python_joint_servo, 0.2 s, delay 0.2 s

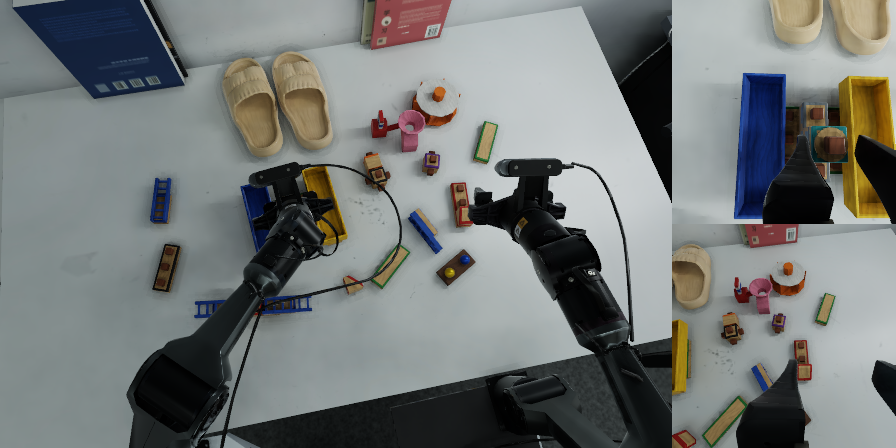R joints 3 68 -52 -13 35 21, 330 -309 216, 67 -12 -74, -17 -99 1, 67. L joints -41 117 -92 29 49 -63, 419 35 100, 51 2 -86, 9 -100 2, 46. Camera 118 13 930, 29 -6 -96, -19 -98 0
right.servo_j([0.044, 1.188, -0.902, -0.225, 0.611, 0.359])
right.gripper.move(0.067)
left.servo_j([-0.719, 2.039, -1.609, 0.510, 0.863, -1.107])
left.gripper.move(0.046)

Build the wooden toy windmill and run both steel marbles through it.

right.gripper.move(0.068)
left.servo_j([-0.731, 2.000, -1.623, 0.493, 0.910, -1.091])
left.gripper.move(0.048)
